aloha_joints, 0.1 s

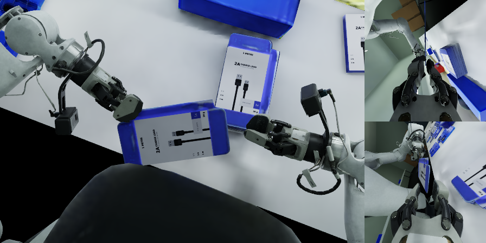R joints -73 -53 72 -93 21 -33 76, 334 -89 213, -6 99 -12, 60 -6 -80, 32. L joints 67 -39 -59 -93 148 29 81, 289 143 209, -27 -91 -30, 43 17 -89, 2. Camera 185 0 1037, 14 5 -99, 35 -94 0
[1.171, -0.685, -1.037, -1.627, 2.584, 0.511, 1.406, 0.02, -1.281, -0.916, 1.259, -1.624, 0.363, -0.583, 1.329, 0.27]

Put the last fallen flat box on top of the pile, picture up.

[1.040, -0.746, -0.990, -1.561, 2.565, 0.510, 1.501, 0.00, -1.135, -0.887, 1.100, -1.534, 0.470, -0.599, 1.364, 0.27]
